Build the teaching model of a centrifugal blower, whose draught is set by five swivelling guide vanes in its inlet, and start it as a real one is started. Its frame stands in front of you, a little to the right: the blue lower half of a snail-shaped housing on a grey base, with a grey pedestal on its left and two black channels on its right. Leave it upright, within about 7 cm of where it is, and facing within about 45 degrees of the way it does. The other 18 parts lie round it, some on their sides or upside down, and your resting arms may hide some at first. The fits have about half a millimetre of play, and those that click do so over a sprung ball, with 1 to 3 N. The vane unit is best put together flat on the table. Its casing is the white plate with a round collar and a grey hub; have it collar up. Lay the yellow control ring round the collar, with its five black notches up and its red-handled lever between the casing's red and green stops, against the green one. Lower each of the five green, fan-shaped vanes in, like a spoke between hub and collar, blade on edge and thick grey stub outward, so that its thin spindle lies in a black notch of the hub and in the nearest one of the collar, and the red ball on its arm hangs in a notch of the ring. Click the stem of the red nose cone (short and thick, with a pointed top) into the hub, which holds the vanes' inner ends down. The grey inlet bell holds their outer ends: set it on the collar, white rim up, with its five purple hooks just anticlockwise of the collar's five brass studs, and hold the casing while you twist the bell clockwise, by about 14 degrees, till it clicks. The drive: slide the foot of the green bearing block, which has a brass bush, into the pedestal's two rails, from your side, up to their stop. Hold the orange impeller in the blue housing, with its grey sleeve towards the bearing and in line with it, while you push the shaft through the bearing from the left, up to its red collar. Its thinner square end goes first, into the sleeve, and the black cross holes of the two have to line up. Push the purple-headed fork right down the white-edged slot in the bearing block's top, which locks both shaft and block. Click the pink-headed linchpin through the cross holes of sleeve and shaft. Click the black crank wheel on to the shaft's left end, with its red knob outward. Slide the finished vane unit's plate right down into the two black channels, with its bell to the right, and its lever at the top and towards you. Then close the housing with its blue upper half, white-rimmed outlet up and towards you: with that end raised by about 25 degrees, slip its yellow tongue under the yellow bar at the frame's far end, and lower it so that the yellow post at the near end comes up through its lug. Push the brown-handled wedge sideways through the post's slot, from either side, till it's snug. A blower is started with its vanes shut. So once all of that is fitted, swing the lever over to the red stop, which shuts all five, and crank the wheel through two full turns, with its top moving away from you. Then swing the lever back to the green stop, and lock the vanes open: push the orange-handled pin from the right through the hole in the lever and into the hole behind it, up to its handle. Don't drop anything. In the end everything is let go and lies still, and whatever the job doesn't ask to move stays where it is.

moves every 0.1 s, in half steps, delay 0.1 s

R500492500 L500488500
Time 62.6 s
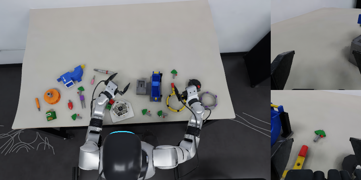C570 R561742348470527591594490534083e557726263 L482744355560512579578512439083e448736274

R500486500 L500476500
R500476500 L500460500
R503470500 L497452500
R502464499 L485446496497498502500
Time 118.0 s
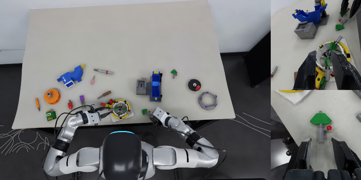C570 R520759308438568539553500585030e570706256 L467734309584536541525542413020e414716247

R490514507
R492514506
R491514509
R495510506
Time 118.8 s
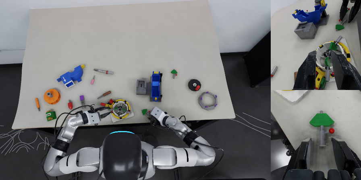C570 R518761309438569538553501585030e569709258 L467734309584536541525542413020e414716247

hold
hold
hold
R500500500500500500470
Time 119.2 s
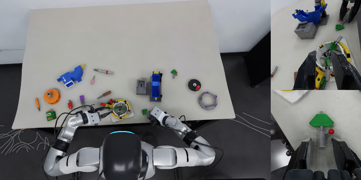C570 R518761309438569538553500585030e569709258 L467734309584536541525542413020e414716247

R500500500500500500470
R500500500500500500483
R500500500500500500492
R500500500500500500492
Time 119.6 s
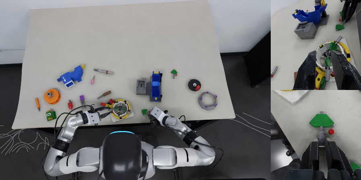C570 R517761309438569538553501585009e569709258 L467734309584536541525542413020e414716248

R500500500500500500492
R498476501 L499488506513504508500
R498454504498500501492 L498474511529508516500
R483432515493498507492 L497464517537510520500
R470426527488494511492 L497464517540508521500
R472446520489494508492 L497474512529506516500
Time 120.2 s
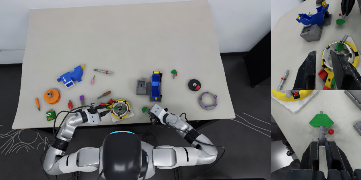C570 R515751314436568536551503586009e570706263 L467728312582536544516560422020e414715249

R470454519484492509492 L497478510525506514500
R462456523478492511492 L497476512525506514500
R455448533477490512492 L497474512526506516500
R453454524472488513492 L495474514529506516500
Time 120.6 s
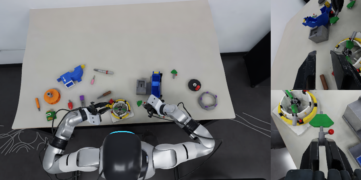C570 R507741319430567525545514588009e566705273 L467724314581536547507572431020e413714251

R451456521472486513492 L495474514529506516500
R449456522474486512492 L496474515529506516500
R447452519474484512492 L497478517526504516500
R447454516475484510492 L500480517522504514500
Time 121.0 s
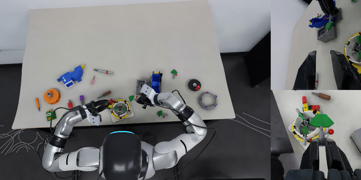C570 R499734323425565510536527590009e560704284 L467720316580535549499582443020e413714252

R454458511477488509492 L502484516518502512500
R469470508483492507492 L501492512513502508500
R473474507486492505492 L505502511506500505500
R472474506489492505492 L508504511
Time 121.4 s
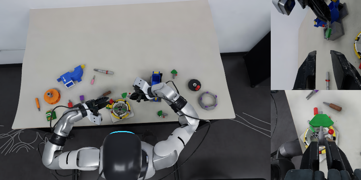C570 R492729324422562498528538588009e553701292 L468718318579534551494587451020e413713255

R473474507491492504492 L509506513501500502500
R479478505492494503492 L510506510
R482478506495494504492 L507506510
R484480505496494505492 L504504509501498502500
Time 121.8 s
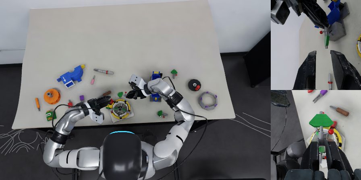C570 R487726325421561490523544587009e549699296 L470719319579534550493588452020e413714257

R484480505496496505492 L504504509
R482480506498496504492 L506504508
R482478506498494504492 L507502507
R488482504 L505502506
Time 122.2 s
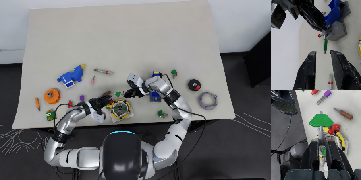C570 R485724325421560486520547586009e547698297 L470719320579534551492588453020e414714258

R494486505 L502500506
R495488504
R495488504
R494488502
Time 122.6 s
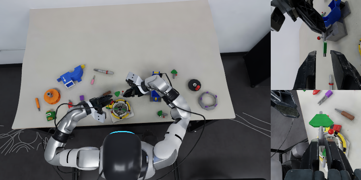C570 R485724325421560485520548586009e546697298 L471719320579534551492588453020e414715259

R494486502
R495488504
R497492502
R498496501
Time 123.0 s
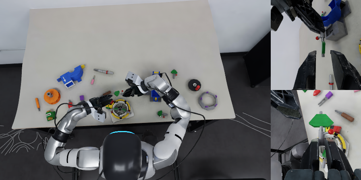C570 R484723325421559486519547586008e546697298 L471719321579534551492588453020e414715259

hold
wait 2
L509504506
L517508510
L519510513
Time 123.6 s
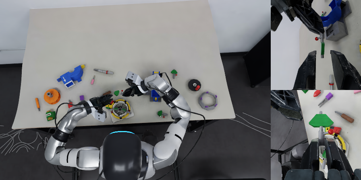C570 R484723325420559486519547586008e546697298 L473719322579534551493588453020e414715260

L511510509
L509508509
L510508507
L511508509501498502500
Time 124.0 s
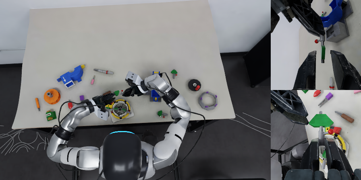C570 R484723325420559486519547586008e546697298 L474720323579534551493588453020e415716262

L511508509
L513508508
L511504505
L506502501
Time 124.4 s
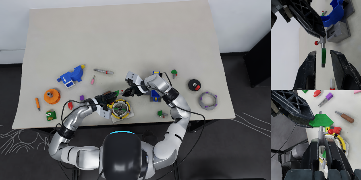C570 R484723325420559486519547586008e546697298 L476722325578535552493588453020e416717264

hold
hold
hold
hold
L502498499502500499480
